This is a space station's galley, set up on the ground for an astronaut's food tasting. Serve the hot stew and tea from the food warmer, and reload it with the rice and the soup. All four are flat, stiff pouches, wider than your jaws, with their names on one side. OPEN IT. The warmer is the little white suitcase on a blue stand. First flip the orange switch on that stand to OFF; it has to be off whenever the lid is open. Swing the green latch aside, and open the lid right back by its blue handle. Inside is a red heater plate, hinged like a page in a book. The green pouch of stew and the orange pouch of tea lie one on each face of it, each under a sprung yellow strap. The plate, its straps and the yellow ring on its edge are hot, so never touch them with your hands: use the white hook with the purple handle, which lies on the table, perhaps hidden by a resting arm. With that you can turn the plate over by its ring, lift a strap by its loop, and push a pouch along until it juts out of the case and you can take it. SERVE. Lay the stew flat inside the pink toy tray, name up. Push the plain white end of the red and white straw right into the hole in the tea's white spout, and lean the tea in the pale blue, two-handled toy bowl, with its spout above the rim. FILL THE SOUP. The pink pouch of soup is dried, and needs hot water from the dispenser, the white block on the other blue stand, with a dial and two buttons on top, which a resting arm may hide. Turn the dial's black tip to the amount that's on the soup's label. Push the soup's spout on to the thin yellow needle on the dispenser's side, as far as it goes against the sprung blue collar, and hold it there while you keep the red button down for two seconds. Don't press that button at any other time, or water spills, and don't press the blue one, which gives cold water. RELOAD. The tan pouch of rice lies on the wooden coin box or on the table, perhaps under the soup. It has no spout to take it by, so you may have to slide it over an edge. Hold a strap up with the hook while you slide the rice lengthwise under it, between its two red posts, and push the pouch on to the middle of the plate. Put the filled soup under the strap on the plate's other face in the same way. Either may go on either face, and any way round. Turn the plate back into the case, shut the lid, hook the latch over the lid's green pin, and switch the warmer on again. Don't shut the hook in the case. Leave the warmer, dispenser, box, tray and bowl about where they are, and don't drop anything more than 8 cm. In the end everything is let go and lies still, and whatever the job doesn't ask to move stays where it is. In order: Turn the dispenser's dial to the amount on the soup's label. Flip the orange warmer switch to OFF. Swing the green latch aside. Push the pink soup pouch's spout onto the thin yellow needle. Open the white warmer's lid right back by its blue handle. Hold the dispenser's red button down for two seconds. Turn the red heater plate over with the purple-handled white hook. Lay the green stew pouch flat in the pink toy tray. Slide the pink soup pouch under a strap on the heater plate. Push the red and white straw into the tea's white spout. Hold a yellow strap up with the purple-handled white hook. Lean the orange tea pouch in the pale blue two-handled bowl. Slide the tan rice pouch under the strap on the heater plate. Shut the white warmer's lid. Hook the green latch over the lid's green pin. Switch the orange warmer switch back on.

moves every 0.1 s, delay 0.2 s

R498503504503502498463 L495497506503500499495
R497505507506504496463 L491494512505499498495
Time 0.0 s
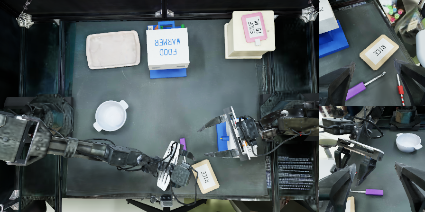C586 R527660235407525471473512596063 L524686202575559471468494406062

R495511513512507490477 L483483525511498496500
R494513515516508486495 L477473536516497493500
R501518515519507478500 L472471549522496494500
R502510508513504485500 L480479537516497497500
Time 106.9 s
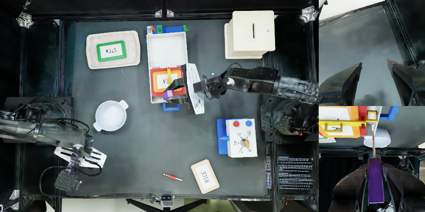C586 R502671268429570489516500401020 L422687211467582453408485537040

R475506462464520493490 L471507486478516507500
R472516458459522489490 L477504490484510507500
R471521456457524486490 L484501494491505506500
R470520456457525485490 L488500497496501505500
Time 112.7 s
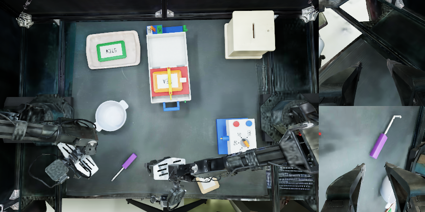C586 R485699208432573492427432491031 L410691206445559441426499568040

R522488486517478482500 L507502500
R520489486514476480500 L513504500
R519492484508473478500 L529508500
R520499483505471476500 L542511500
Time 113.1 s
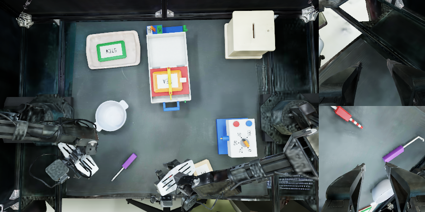C586 R495699204452588501423459451031 L410691206445559441426498568040

R519503482499468475500 L556514501
R516504484494467475500 L563517501
R512503486490470479500 L567518502
R510503488488473481500 L568518502
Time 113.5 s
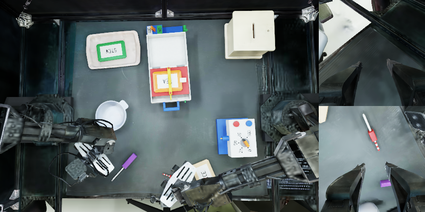C586 R503702197483598495443486419031 L425696206444559441426498568040

R505501490489480487500 L562516502
R502499492491487492500 L555513501
R499495495494495497500 L542509501
R497493499497499499500 L530505501
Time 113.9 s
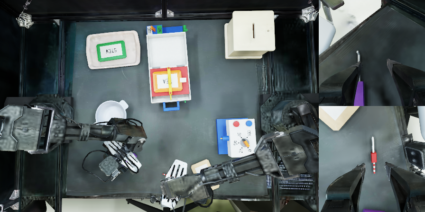C586 R508706192510598483470487406031 L446702207444559441427498568040

R496492500 L518501501
R495492501 L510499501
R495493501 L506497500
R495492501 L506497500
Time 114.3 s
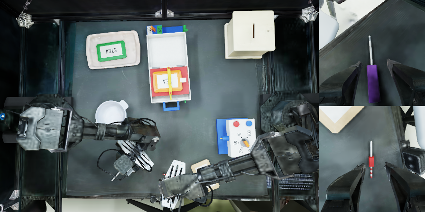C586 R509706191514597481473485405031 L455705207444558441427498568040

R496493502 L506497500
R497494502 L505497500
R498495500 L503497501
R499495499 L502498500
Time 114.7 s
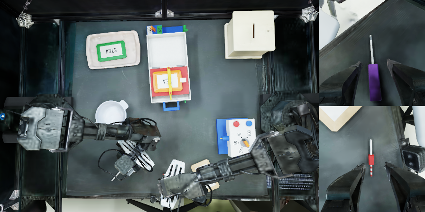C586 R508705192514597480472485405031 L455705207444559441427498568040

R499496500 L502498500
R499496500 L501498500
R499497500
hold
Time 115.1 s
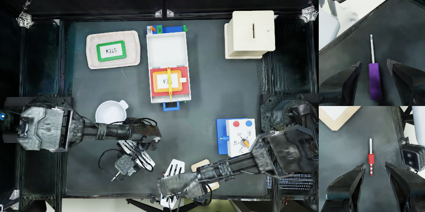C586 R508705192513597480472484405031 L456705207444559441427498568040

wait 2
R499503500500500500492 L500509500500499500495
R499506499500500500492 L500519500500499500495
R499515500 L499525501
R499523500 L497528501
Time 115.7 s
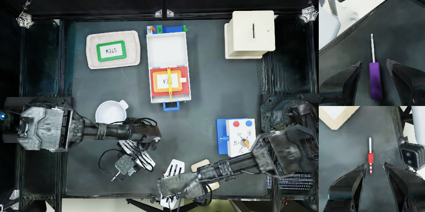C586 R507704192513597479472484405026 L456706207445560441426499567037

R500530500 L497523501
R503535502501501497500 L497520500
R504532502501501497500 L497512499
R506528502501501497500 L497508500
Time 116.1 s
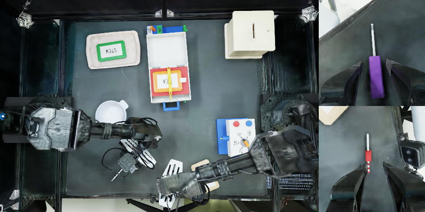C586 R505708191510597478473482406024 L457713207446560441426499567036

R506523502501501497500 L497505500
R507520502501500496500 L497505500
R507517502502500496500 L497505500
R507515503502500497500 L497505500
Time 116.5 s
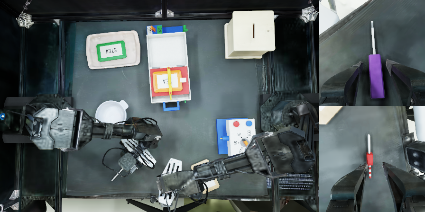C586 R505712191509597478472481406024 L457714207446560441426499567036

R506513502501500497500 L497504500
R506513502501500497500 L498503500
R507513502501500497500 L498502500
R505510502
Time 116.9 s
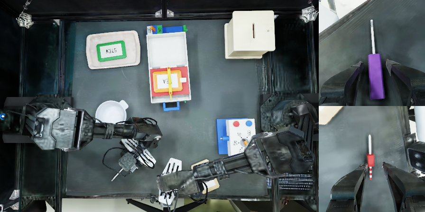C586 R505713191510597478472482406024 L456715207445559441426499567036

R503507501
R502504500
R501502500
hold
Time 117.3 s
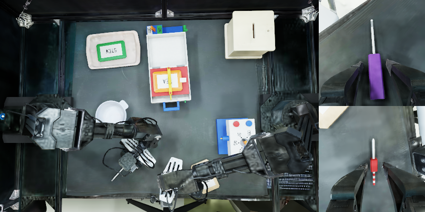C586 R506716191512597479471483406024 L456715207446559441426499567036

hold
R502502501500500499494 L499500500500500500492
R502502502500500499494 L499500500500500500492
R501502502500500500479 L500500499500500500495
R501502501500500500482
R501501500500500500490
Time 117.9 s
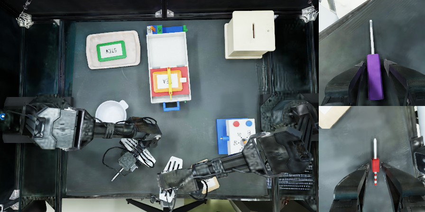C586 R506716192513597479471483406015 L456715207445559440426498567029

R500501499500500500490
R500500499501500501490
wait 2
R500495499 L500500499501500500472
R500490499 L500500500500500500472
R500481499 L500500500500500500481
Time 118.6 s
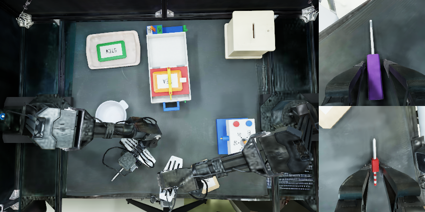C586 R506716192512597479471483406011 L456715207445559440425498567024

R500470498 L500500500500500500481
R497466497 L500500500500500500481
R494465496498500503490
R494475496499500503490
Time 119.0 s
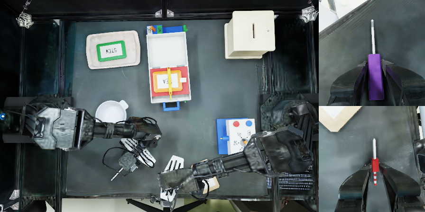C586 R508714194515597481470486406011 L456715207445559440425498567020

R494481496499500503490
R494483496499500503490
R494484496499500504490
R494485496499501504490 L500494500
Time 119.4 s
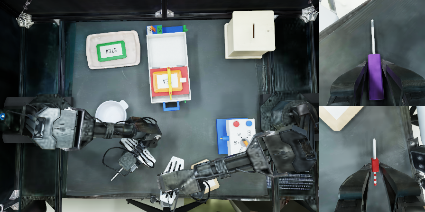C586 R508710193516597481471486405011 L456715207445559440425498567020

R494486496499501504490 L500488500
R496488496499500503490 L500476500
R498493497 L501464500
R499497497 L501465500
